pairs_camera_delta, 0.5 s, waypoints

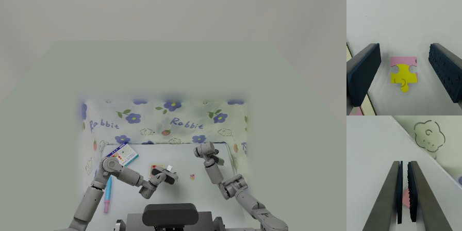R 317 305 1266, 57 31 76, 68 34 -65, 5. L -15 398 1284, 27 14 95, 88 36 -30, 48. Camera 1239, 2 -68 -74

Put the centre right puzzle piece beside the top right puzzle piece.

R: position x=+0 y=+0 z=+0 grip=-1 | L: position x=+1 y=+2 z=+4 rotation rx=+0.2 ry=+0.0 rz=-0.2 grip=-1
